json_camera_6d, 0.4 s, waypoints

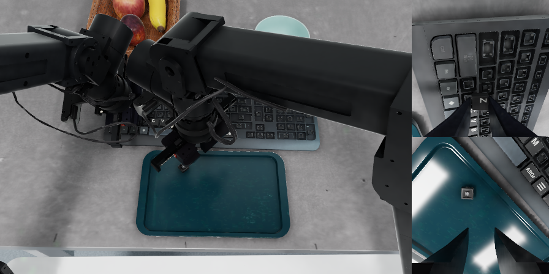R -12 28 605, 1 50 87, 71 -61 34, 24. L -133 -47 693, 21 25 94, 4 -97 25, 14. Camera 623, 0 -48 -87
{"right": {"position": [-0.012, 0.028, 0.605], "rotation": [-0.704, -0.611, 0.363, 0.711, -0.615, 0.343], "gripper": 0.024}, "left": {"position": [-0.133, -0.047, 0.693], "rotation": [-0.976, 0.019, 0.216, 0.035, -0.968, 0.247], "gripper": 0.014}}

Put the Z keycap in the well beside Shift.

{"right": {"position": [-0.012, 0.028, 0.605], "rotation": [-0.703, -0.611, 0.363, 0.711, -0.614, 0.343], "gripper": 0.023}, "left": {"position": [-0.136, -0.044, 0.695], "rotation": [-0.979, 0.035, 0.199, 0.020, -0.964, 0.265], "gripper": 0.007}}
